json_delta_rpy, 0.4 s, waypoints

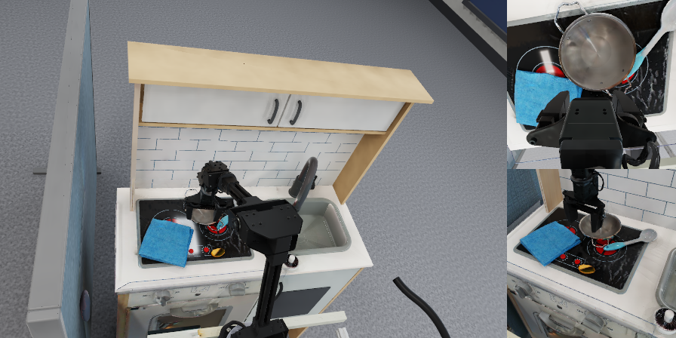R 326 67 132, -1 -1 -100, -9 -100 2, 56. Camera -218 235 912, 64 -29 -71, -16 -96 25

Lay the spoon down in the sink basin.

{"arm": {"position": {"x": 21.2, "y": -35.5, "z": 1.2}, "rotation": {"roll": 0.3, "pitch": -0.8, "yaw": -14.0}, "grip": 0.73}}
